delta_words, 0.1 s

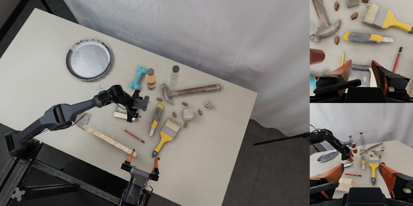R -44 1069 85, 26 26 93, 92 21 -32, 100. L -73 1190 325, 39 92 -8, -23 1 -97, 55. Camera 1242, 0 96 29, 100 0 0

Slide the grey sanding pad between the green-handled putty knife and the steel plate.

L right 10 down 18 near 12 cw 4 tipright 1 close 1
